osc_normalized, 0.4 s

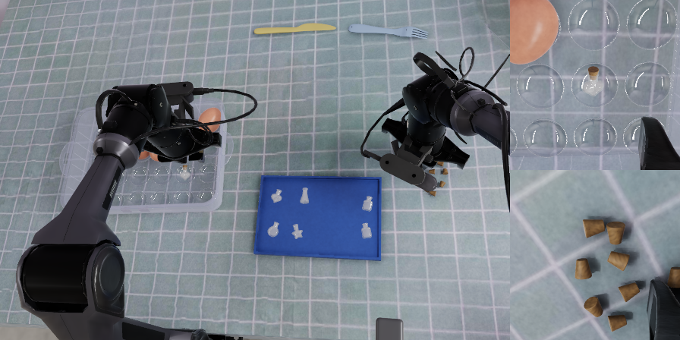R 338 -89 12, -3 -1 -100, 52 85 -2, 13. L 324 305 101, 10 0 -99, 1 -100 1, 28. Camera -30 7 863, 38 21 -90, 6 -98 -21

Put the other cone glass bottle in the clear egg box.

[0.005, 0.004, 0.005, 0.001, -0.002, -0.005, 0.74, -0.126, -0.352, -0.014, 0.008, -0.002, -0.030, 0.45]
